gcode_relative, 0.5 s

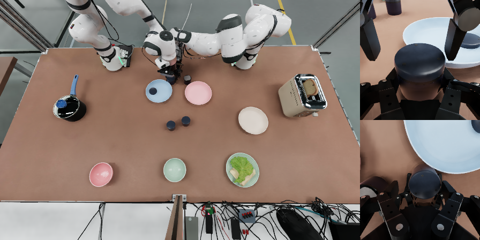R 174 -48 61, 0 2 -100, -25 -97 -1, 79. L 173 -57 21, 90 -24 -37, -26 -96 0, 60. Camera 822 24 940, -33 -1 -94, 0 100 -1

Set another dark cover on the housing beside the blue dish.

T1 G91 G1 X-0.3 Y-0.1 Z2.7 A-0.1 B-0.1 C0.1 S39.1
T2 G91 G1 X0.0 Y0.0 Z0.0 A0.0 B0.0 C0.0 S45.1
